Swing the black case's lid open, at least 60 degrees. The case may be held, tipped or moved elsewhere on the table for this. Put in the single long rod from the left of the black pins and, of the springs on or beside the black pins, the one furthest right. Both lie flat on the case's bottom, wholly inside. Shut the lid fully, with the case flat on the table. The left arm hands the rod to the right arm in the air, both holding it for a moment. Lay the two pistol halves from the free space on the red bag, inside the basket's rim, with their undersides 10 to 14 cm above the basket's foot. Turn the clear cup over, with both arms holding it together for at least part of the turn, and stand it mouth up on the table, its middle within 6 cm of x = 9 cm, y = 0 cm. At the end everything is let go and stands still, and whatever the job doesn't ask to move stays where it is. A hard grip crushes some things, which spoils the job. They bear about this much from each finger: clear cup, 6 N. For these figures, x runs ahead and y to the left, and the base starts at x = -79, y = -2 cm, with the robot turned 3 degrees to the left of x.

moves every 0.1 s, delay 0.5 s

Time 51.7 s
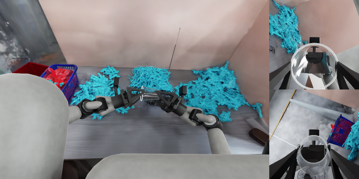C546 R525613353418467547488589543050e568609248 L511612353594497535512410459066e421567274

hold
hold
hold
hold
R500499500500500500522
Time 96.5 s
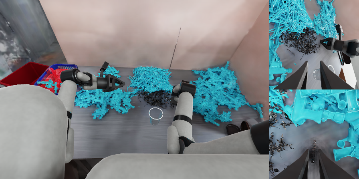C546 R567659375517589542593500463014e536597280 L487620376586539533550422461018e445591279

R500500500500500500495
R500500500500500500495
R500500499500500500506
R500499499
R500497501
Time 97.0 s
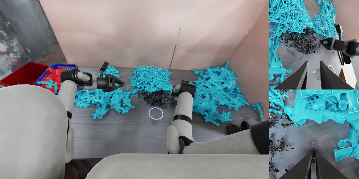C546 R567659375517589542593500463006e536597281 L487620376586539533550422461018e445591279

R500496501
R500496500
R500495500
R500493499
R500491499
R500493500
R499497500
R499498499
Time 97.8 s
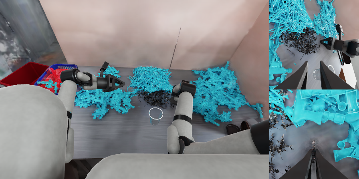C546 R568658375517589543593500463006e536597281 L487620376586539533550422461018e445591279

R499499499
R499498500
hold
hold
hold
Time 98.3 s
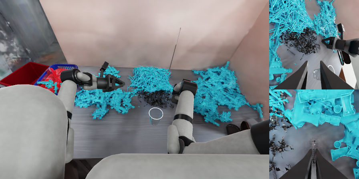C546 R568656375517589543593500462006e536597281 L487620376586539533550422461018e445591279

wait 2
R500493499501500499500
R501488497502500499500
R506480490505499498500
R511475483507497497500
R525481471504490496500
R535491462499483496500
R542496459498481495500
R542496461499481495500
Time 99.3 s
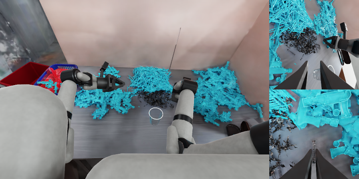C546 R568651375517587546593501463006e537598278 L487620376586539533550422461018e445591279

R544498461499481496500
R547500459499481495500
R549503458496493493500
R549505458493504492500
R547507460492510493500
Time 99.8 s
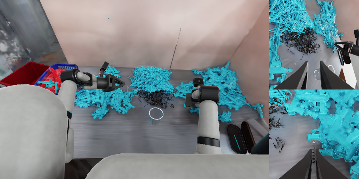C546 R579642362508583555599499487006e556608260 L487620376586539533550422461018e445591279

R549508461492512492500
R546508465493511492500
R540507470494509493500
R528506478495507496500
R519504486496505497500
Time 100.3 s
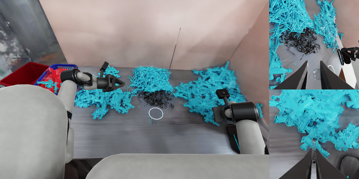C546 R604642341510586550599489499006e579607241 L487620376586539533550422461018e445591279

R510501494498502498500
R507499497
R505498498
R505499498
R505499498
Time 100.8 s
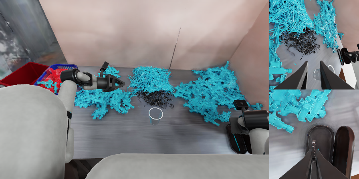C546 R621646327524589539597480486006e581606236 L487620376586539533550422461018e445591279

R505498498
R503499499
R502500499
hold
hold
hold
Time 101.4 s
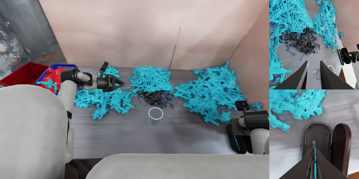C546 R622646327525589538597479485006e582606236 L487620376586539533550422461018e445591279

R502504501
R503509503
R505517507
R506523510
R505519510
R501512510
R500504509
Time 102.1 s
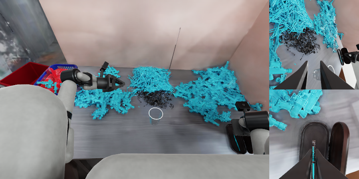C546 R624647326526589537596478484006e582606236 L487620376586539533550422461018e445591279

R499501507
R498499505502499500514
R498499504501499500509
R498499503
R499498502
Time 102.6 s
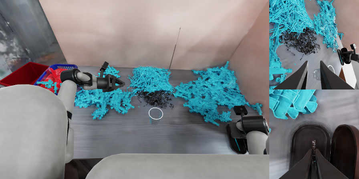C546 R628657327527589536596478484006e579607238 L487620376586539533550422461018e445591279

R498499502
R498499502
R498499502
R499498501
R499498501
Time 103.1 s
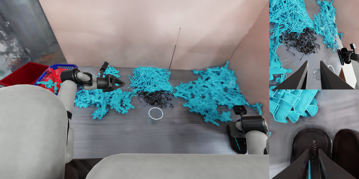C546 R628657329527589537596478484015e579607239 L487620376586539533550422461018e445591279

hold
R498494499
R497489497
R495479491
R494472486
R499464483506497509495
R505458484512494517495
R519468481510494514495
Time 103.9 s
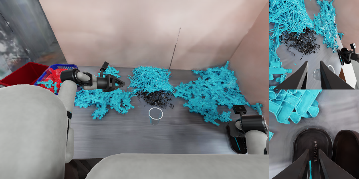C546 R627655329527589537596477484015e580606238 L487620376586539533550422461018e445591279

R522481482506494511495
R525501484502497507495
R522515488500498503500
R505520495
R488518500
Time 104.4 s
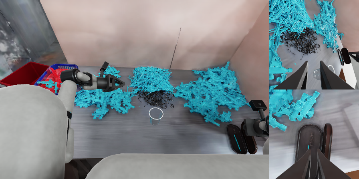C546 R629637323514586549599492486009e583604231 L487620376586539533550422461018e445591279

R480512504
R480506504
R483507503
R483512502
R487516500
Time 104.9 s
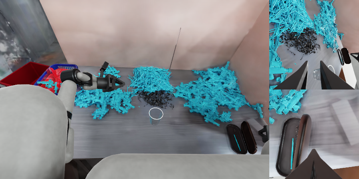C546 R638640318505585552600500490000e586602226 L487620376586539533550422461018e445591279

R489516500
R492515500
R493516499
R495514499
R496511498
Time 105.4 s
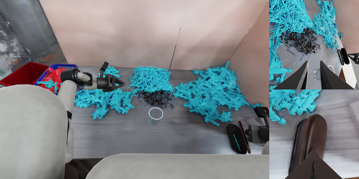C546 R628645321505585552600500491000e581604227 L487620376586539533550422461018e445591279

R499507498
R500505498
R501503498
R501503498
R500503498
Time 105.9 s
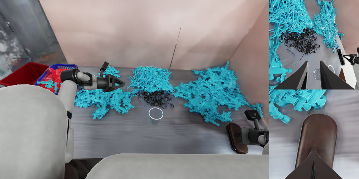C546 R624652322505585552600500491000e577606227 L487620376586539533550422461018e445591279

R500503497
R500503497
R500503497
R500502497
R500502497
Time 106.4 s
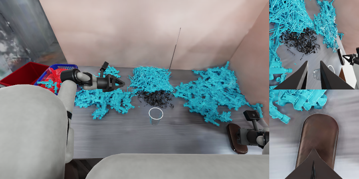C546 R624653322505585553600500491000e576606227 L487620376586539533550422461018e445591279

R500502497
R500502497
R500502498
R500502498
R500502498
R500501498
R500501498
R500501498
R500502498
R499502498
R500496498
R500491497
R499476490499501500516
R497463485500500501516
R498456485502499500534
R496461485502498500525
R494473488501498500513
R495482493
